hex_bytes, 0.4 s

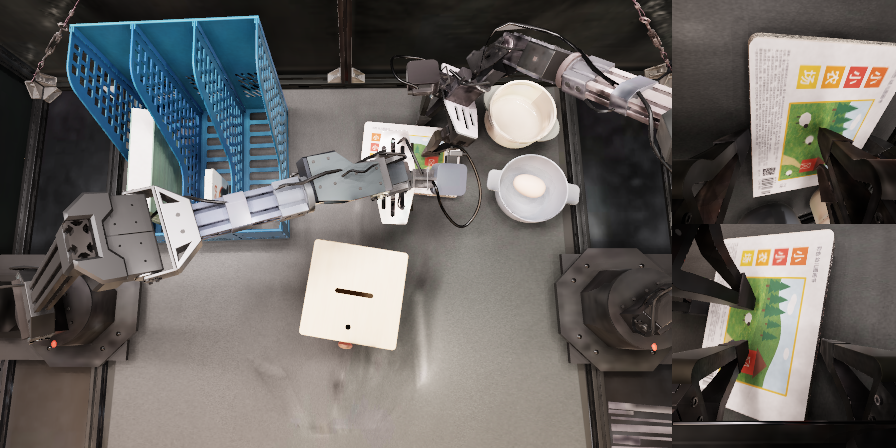R 140 754 287, -47 84 -29, -6 30 95, 63. L 99 760 217, 31 91 28, 0 -29 96, 59. Camera 788, -3 99 17, 100 3 0

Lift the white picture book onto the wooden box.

8BA7886B68008067FE00077D8A16997F88017F510D
